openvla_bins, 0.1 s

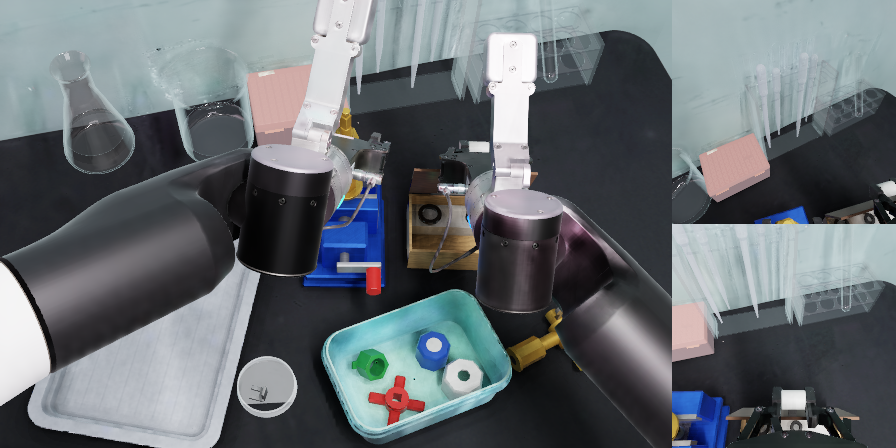R 148 -74 891, 4 -38 92, 100 3 -2, 22. L 13 -83 847, 20 -30 93, 97 22 -14, 40. Camera 852, 0 -53 -85

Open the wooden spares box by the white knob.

128 124 130 128 128 128 31 128 128 128 128 132 133 151
